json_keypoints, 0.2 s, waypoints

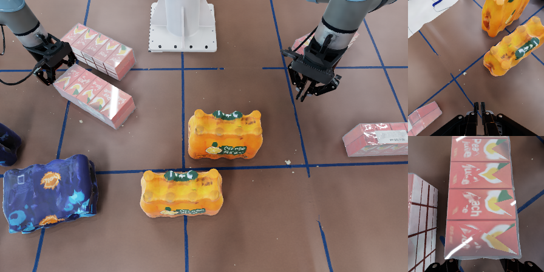R 263 -409 28, 11 14 -98, 82 -58 1, 70. L 467 319 201, 18 -3 -98, -63 -78 -9, 11. Camera 852 -4 791, -42 7 -90, 6 100 5
{"right": {"points": [250.4, -425.4, 145.6, 226.2, -382.6, 27.3, 299.9, -434.6, 27.8]}, "left": {"points": [445.6, 322.5, 318.6, 457.4, 307.0, 199.1, 476.6, 330.8, 201.9]}}

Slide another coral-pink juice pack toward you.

{"right": {"points": [295.1, -364.0, 147.4, 270.7, -320.9, 29.1, 344.8, -373.2, 29.5]}, "left": {"points": [421.2, 248.8, 317.1, 437.7, 234.7, 198.6, 456.2, 242.0, 202.1]}}
